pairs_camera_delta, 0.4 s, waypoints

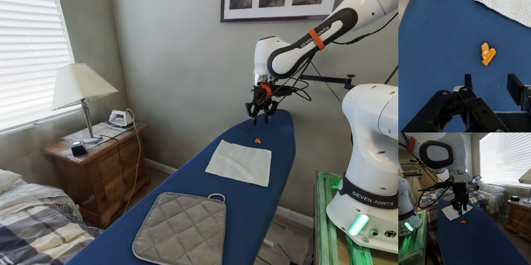R 277 -48 906, 5 89 45, -99 9 -6, 48. Camera 434, -1 -90 -43

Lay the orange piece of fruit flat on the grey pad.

position x=-3 y=+16 z=-5 rotation rx=-1.7 ry=-5.5 rz=+0.0
